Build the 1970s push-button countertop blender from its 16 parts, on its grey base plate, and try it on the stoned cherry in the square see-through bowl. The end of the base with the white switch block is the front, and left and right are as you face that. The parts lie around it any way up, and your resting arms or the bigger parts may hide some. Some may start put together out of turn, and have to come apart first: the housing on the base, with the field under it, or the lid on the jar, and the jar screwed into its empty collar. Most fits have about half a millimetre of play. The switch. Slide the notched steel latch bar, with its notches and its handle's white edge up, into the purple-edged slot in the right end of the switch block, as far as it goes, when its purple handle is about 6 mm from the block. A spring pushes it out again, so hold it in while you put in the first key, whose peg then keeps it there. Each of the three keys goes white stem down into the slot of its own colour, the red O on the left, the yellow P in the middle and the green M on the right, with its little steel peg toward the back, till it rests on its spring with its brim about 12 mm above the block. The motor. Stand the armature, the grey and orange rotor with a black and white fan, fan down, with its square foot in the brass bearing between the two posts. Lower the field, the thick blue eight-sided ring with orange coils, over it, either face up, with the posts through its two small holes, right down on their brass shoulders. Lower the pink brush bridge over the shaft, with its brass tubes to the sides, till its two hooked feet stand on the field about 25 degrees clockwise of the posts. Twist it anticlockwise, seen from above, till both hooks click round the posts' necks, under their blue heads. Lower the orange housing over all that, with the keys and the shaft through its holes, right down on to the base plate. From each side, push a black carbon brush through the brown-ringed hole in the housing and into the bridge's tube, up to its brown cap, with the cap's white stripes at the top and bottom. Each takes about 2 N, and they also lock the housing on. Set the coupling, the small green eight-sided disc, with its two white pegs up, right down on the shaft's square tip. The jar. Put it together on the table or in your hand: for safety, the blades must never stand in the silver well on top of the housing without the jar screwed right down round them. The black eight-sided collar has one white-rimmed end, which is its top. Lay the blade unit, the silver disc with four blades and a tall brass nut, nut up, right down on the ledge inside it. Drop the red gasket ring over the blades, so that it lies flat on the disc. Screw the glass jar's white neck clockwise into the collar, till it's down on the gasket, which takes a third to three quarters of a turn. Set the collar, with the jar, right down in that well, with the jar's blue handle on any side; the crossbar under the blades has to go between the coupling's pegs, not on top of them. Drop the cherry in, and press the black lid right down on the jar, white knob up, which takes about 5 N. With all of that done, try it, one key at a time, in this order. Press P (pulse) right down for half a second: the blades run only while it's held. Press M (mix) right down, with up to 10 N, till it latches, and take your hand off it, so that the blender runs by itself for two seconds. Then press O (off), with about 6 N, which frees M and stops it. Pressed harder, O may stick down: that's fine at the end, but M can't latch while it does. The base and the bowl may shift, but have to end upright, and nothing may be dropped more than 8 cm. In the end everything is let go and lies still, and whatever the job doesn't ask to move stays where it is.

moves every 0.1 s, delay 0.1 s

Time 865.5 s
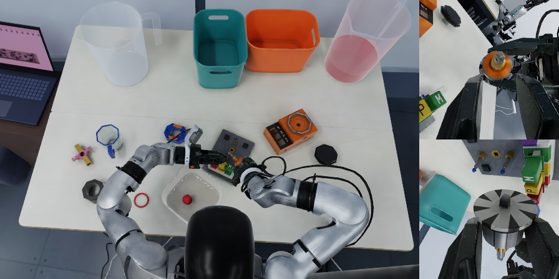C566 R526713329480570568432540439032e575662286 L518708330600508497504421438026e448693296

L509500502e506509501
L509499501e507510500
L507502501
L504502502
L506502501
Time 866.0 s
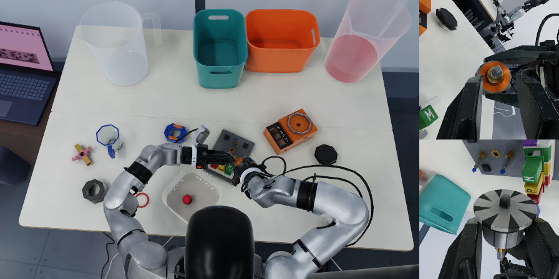C566 R526713329480570568432540439032e575662286 L522707330600506497503422438026e451696296

L507503501
L505502501
L502502502
L500501502501499500474
L500501502501499500474
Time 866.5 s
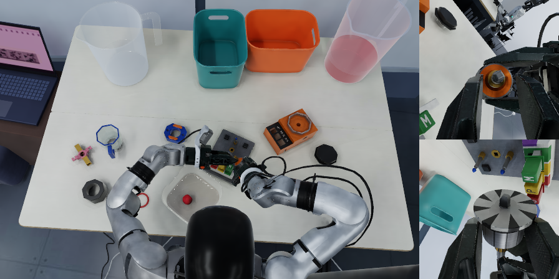C566 R526713329480570568432540439032e575662286 L524708330600507497504421438020e452697297

L500500500501500500487
L500500500501500500488
L500500500501500500488
L500500500501500500488
hold
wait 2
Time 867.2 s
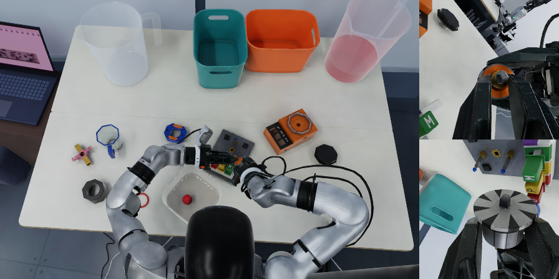C566 R526713329480570568432541439032e575662286 L524708331600507498504422438013e452697297

hold
R500501500500500500514
R500501500500500500511
R500501500500500500507
hold
hold
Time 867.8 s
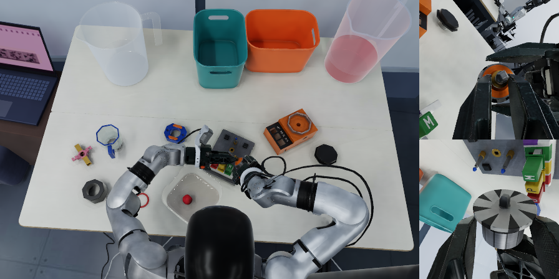C566 R526713329480570568432540439041e575662285 L524708330600507498504422437013e452697297

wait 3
R502493493
R504486487
R507478483501499498500
R507477483502498496500
R508478491505496490500 L500501507505499506490
R509480499507495485500 L500502514510498513490
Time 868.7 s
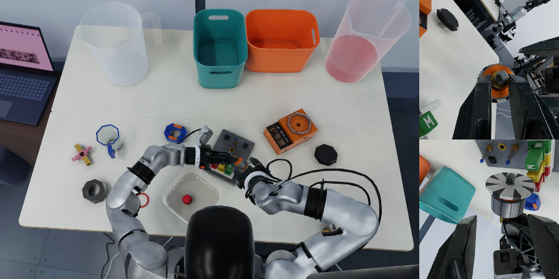C566 R528705325481568571434545440041e577659281 L524708331600508498504422437013e452696297

R511483506509495481500 L500505520513497519490
R512485509509496480500 L499508521513496520490
R512488509509496480500 L500511520512495521490
R512489510510496480500 L501511519511496521490
R513491511511495479500 L502511518511496521490
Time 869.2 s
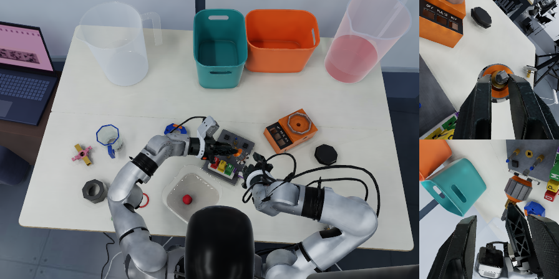C566 R532698326493563577455567441041e573654281 L524710338594533506525440424013e455690300

R513491512511495479500e492500508 L500513519511495522490e515491508
R512493511511495478500e493501509 L500513518511495522490
R511494510511494479500 L499510518511496522490
R511494510511494479500 L498507519512496521490
R512498509510494478500 L497512517511496522490
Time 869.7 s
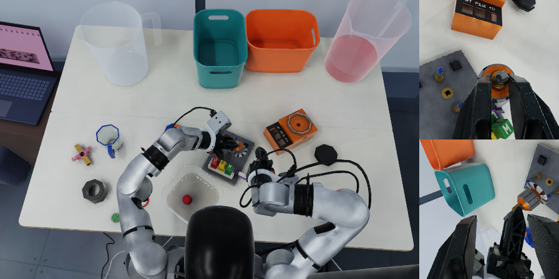C566 R537696330504552585486585449041e569653285 L525714345578560519545467417013e462685304

R511502508509493478500 L496514516511496523490
R512504508509493478500 L495513517512496523490
R511506508509492478500 L495521515511496519490
R510507508508492478500 L494530513509497515490
R510509508508491478500 L495533510506498509490
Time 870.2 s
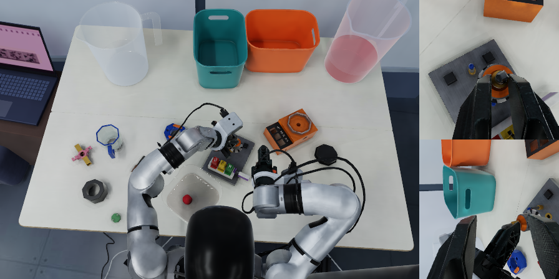C566 R541699332509543590516588456041e566654288 L525721349560575530553491416013e468682305

R510510508508491478500e488502509 L497532508504499505490
R509513509508489478500e488503509 L497522505502499503490
R509515509507489479500 L497510504
R508518510506488480500 L499501503
R507519510506487480500 L500500502
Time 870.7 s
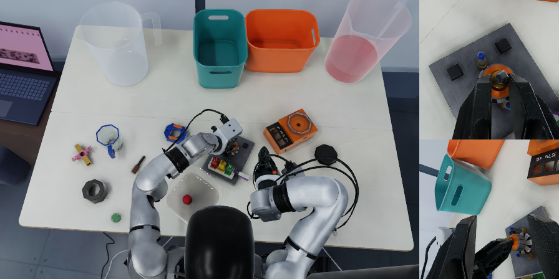C566 R544706335508534594549581467041e562657293 L524731351555577533555497417013e470687305

R505517511507487482500e489513511 L500500502
R504514511506488485500e487508509
R503513509505491489500 L500500502
R504509507504494492500
R503508505503495494500
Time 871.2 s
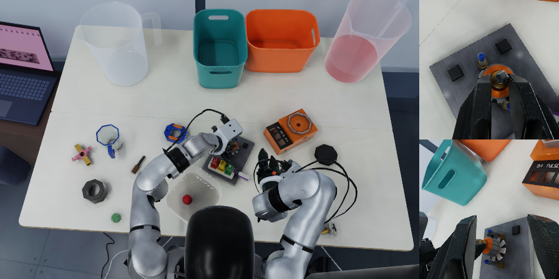C566 R546714338499529596569569480041e558663298 L524731351555577534555498416013e470687305

R501505505503495495500
R501506505502495495500e492502503
R501506505502495495500e491502503
R502505505502496495500
R503504504502496496500
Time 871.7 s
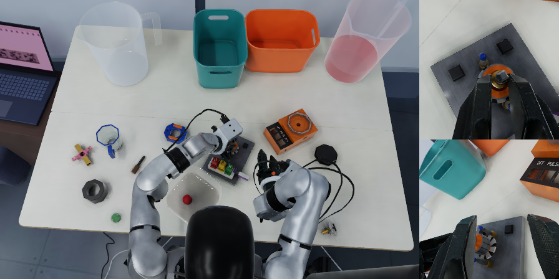C566 R546718339495527596575565485041e556666299 L524731352554577534555498416013e471687305

R502503502501497497500
R502501502501498498500
hold
hold
hold
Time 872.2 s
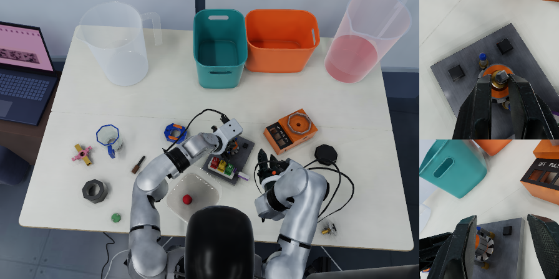C566 R546719340493527596576564488041e556667300 L524731352554577534555498416013e471687305

hold
hold
hold
hold
hold
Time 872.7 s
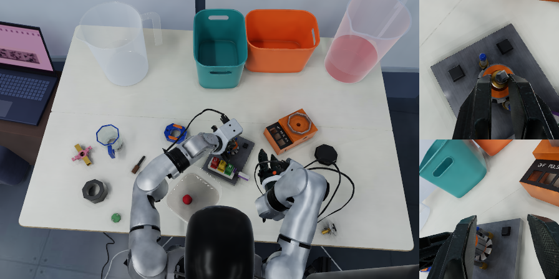C566 R547719340493527596577563488041e556667300 L524731352554577534555498416013e471687305

L499501500
L499502500501499499490
L499504500
L499506499
L499505500
L499506500
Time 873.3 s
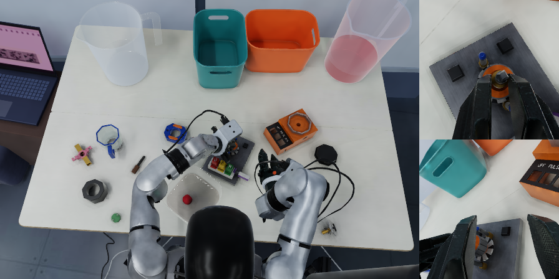C566 R547719340493527596577563488041e556667300 L524732352555576535555499417013e470688305

L499507500
L500508500
L499508500
L499508499
L499508498
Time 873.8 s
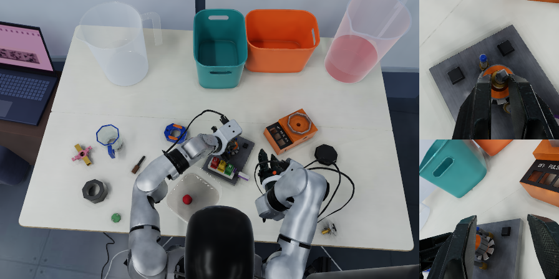C566 R547719340493526596577563489041e556667300 L525732352556575535555498416013e470688305

L499509498
L498509498
L498509498
L498509497
L497509497
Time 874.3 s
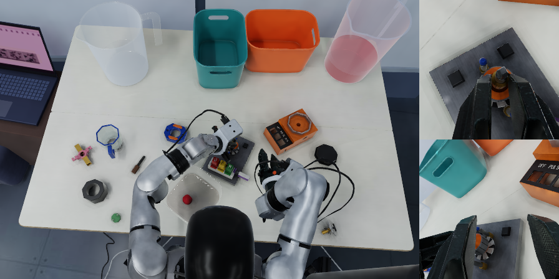C566 R547719340493526596577563489041e556667300 L525732352557574536555499416013e470688305

L497509497
L497509497
L497510497
L497509497
L497509497
L497509497
L497509497
L499501498499500501490
L500492500500500500490
L500493500
L500494500
L500497500
L500498500
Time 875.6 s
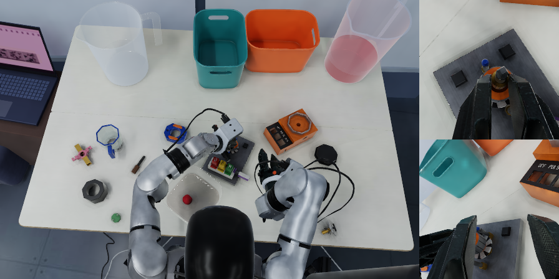C566 R547719340493526596577563489041e556667300 L525731353556575536555500416013e471687305

hold
hold
hold
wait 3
L498501498502501496490
L497502496505502492490
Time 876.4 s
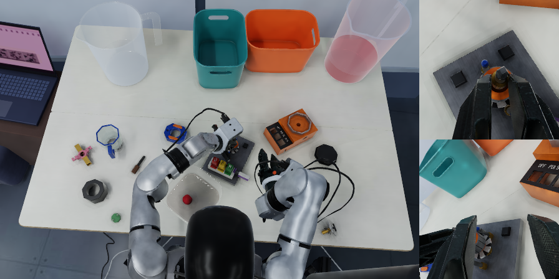C566 R547719340493526596577563489041e556667300 L525730353556574536555499416013e470688305

L499502495506502491490
L504499496504503494490
L505497498502502497490
L503499499
hold
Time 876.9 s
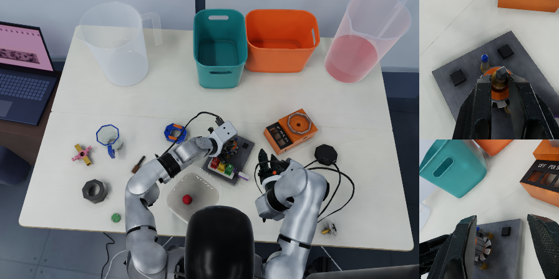C566 R547719340493526596577563489041e556667300 L524731352562568538554498416013e465691303

hold
hold
hold
hold
hold
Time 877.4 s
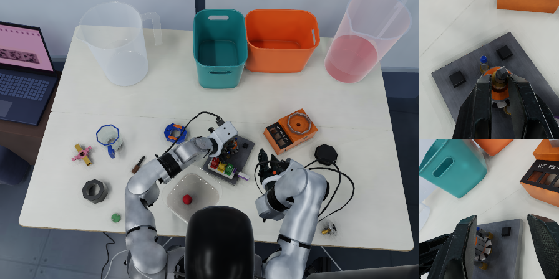C566 R547719340493526596577563489041e556667300 L524731352563568538553498416013e465691303

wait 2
L501501500501500500490
L501503500
L501505500
L500505500
L499506501
L498507502
L498508502
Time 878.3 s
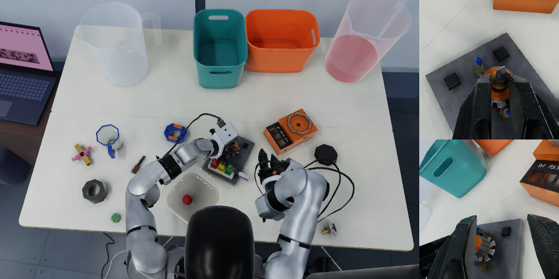C566 R547719340493526596577563489041e556667300 L525732351564566539553498415013e465692303

L498508501
L498507500
L498507500
L497507499
L497508499
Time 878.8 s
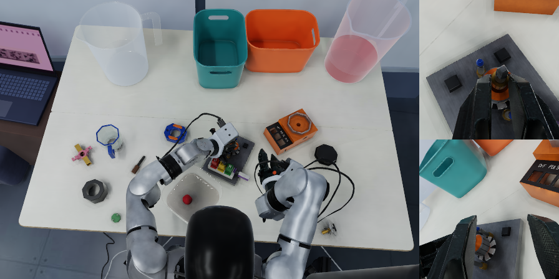C566 R547719340493526596577563489041e556667300 L525732352565566539553498415013e465692303

L497508499
L497507499
L497508499
L497508499
L497507499
L497507499
L497507499
L497508499
L497507499
L497507499
L499499499500500501490
L500491499501500499490
L500492500
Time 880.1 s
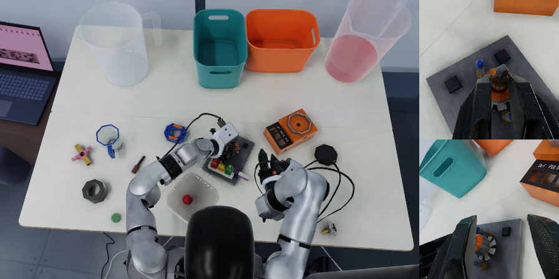C566 R547719340493526596577563489041e556667300 L526732352565566539553499415013e465692303

L501493500
L501495501
L500496501
L500496501
L500496501
L500497501
L500497501
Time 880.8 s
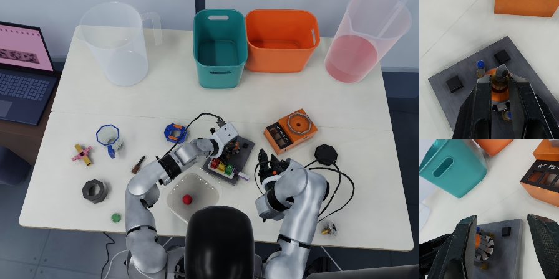C566 R547719340493526596577563489041e556667300 L525731352565565540553499415013e465692303

L500498501
hold
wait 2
L497501499501500499490
L495502499502499497490
L497502498502500497490
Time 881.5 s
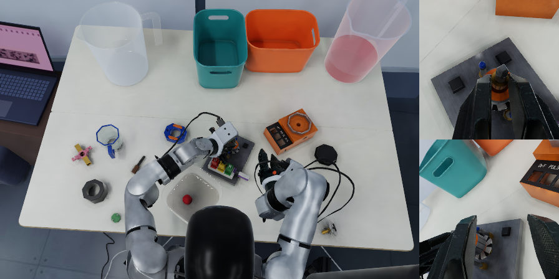C566 R547719340493526596577563489041e556667300 L525730352565564540553499415013e464692303

hold
hold
hold
L499502500
hold
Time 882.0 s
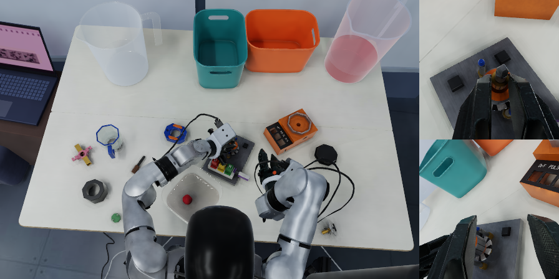C566 R547719340493526596577563489041e556667300 L525730351567562540553499415013e463693302

hold
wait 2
L500501500
L499501501500499501490
hold
hold
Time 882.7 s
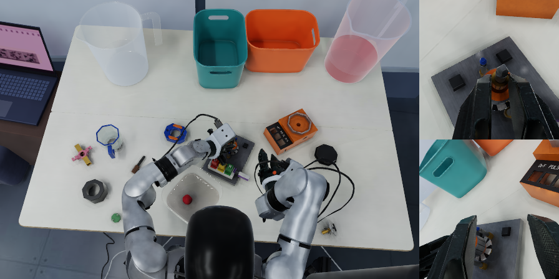C566 R547719340493526596577563489041e556667300 L524731352566562541553499415013e462693302

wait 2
L501502500
L501504500
L501506501
L501507501
L500508500
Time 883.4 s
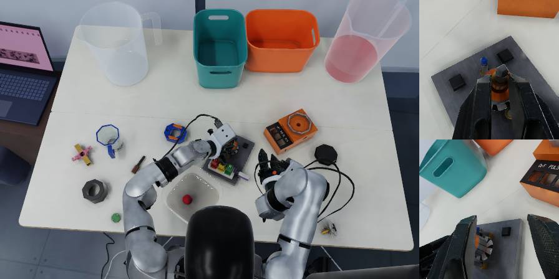C566 R547719340493526596577563489041e556667300 L524731352566562542554499416013e463693302

L500508499
L500508499
L500508499
L500508498
L500508498
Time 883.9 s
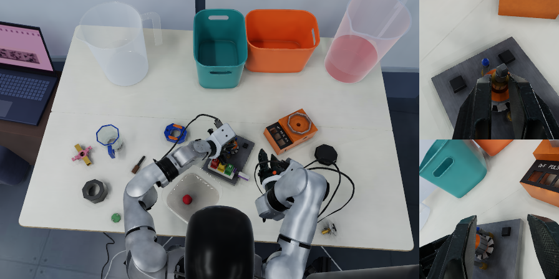C566 R547719340493526596577563489041e556667300 L525732353567561542554499416013e463694302

L500508497
L499509497
L499508497
L499508497
L499509497
L499509497
L499508497
L499508497
L499508497
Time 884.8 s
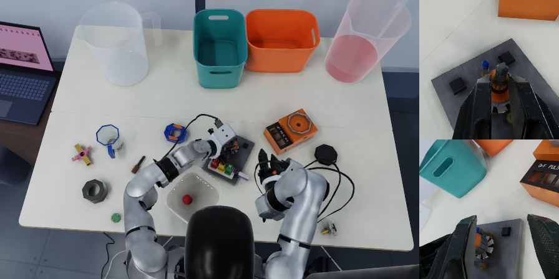C566 R547719340493526596577563489041e556667300 L525732353567561542554500416013e463694302

L499508497
L499508497
L499500499499500501490
L500492500500500500490
L500493499
L501494500
L501493502
L501494502
L501495501
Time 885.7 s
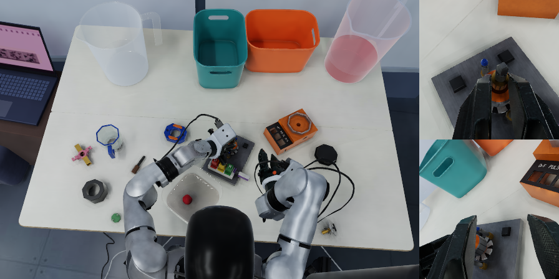C566 R547719340493526596577563489041e556667300 L525731352566562542553500416013e463694302

L501495501
L500496501
L500497501
hold
hold
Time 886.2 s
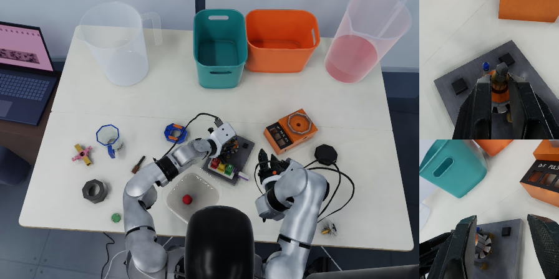C566 R547719340493526596577563489041e556667300 L525730353567561542554500416013e463693302

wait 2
L499501498501501497490
L499503496502501495490
L500502496502501496490
L501501497
hold
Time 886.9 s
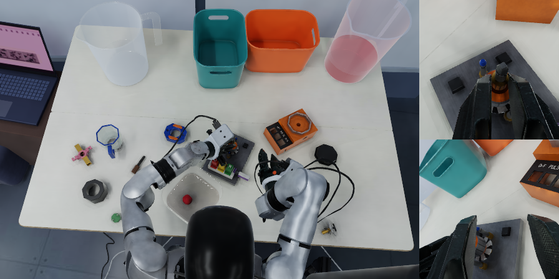C566 R547719340493526596577563489041e556667300 L524731352570558542553498415013e461695301

hold
L499502500
L499502500
hold
hold
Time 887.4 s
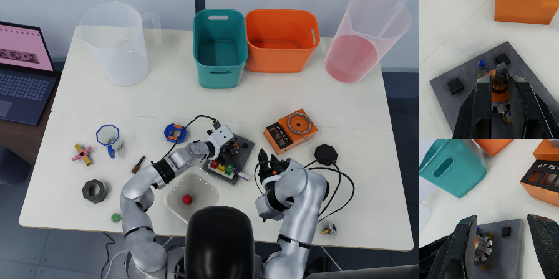C566 R547719340493526596577563489041e556667300 L525731352570558542553499415013e461695301

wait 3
L499501500
L499501501
L499502501
L500505501
L500506501
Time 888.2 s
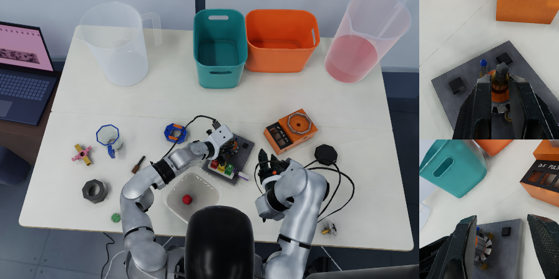C566 R547719340493526596577563489041e556667300 L524731352570557543553499415013e461695301

L500507500
L501508499
L502509499
L501508499
L502508498
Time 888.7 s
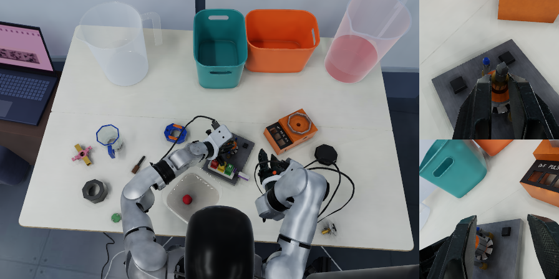C566 R547719340493526596577563489041e556667300 L524732353570556543553499415013e461696301

L501508498
L501508497
L500508497
L500508497
L500508497
L500508497
L500508497
L500508497
L500508497
L499508497
L499508497
L500508497
L500508497
L500503499499500500490
L500498500500500500490
L500497498502499497490
L500496496504498494490
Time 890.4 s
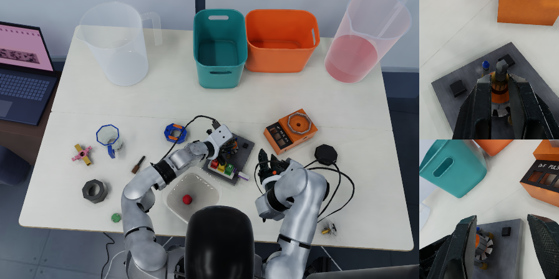C566 R547719340493526596577563489041e556667300 L524732353571555544553499415013e461696301

L500495496503499494490
L501497497
hold
hold
hold
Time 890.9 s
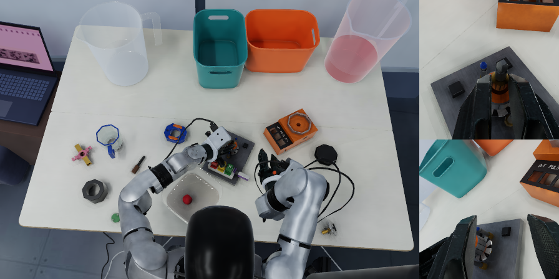C566 R547719340493526596577563489041e556667300 L524731352573550546554499416013e459698299

hold
L500501500
L500502500
L500503500
L500504501
L500505501
L500506500
L499507499
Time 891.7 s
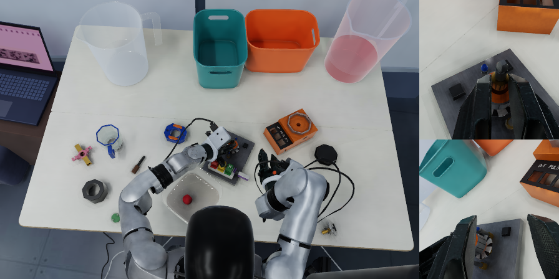C566 R547719340493526596577563489041e556667300 L525731352574549547554499416013e459698299

L499508499
L499507499
L499506499
L499506498
L499506498
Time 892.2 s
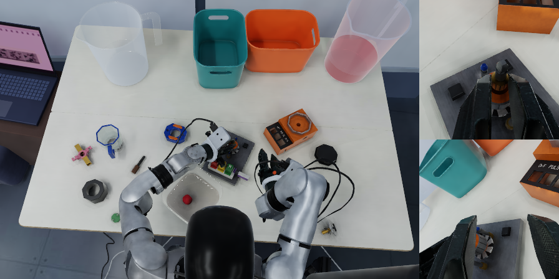C566 R547719340493526596577563489041e556667300 L525731352574549546554499416013e460699299

L499506498
L499505499
L500504499
L500503499
L500502499
L500502499
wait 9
L500501499
L500501498
L500501498
L499502498
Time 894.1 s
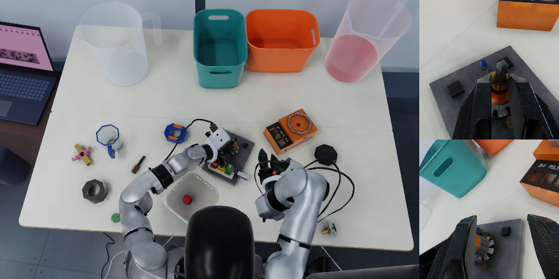C566 R547719340493526596577563489041e556667300 L525732352574549546554499416013e460699299

L499502498
L499502498
hold
hold
hold
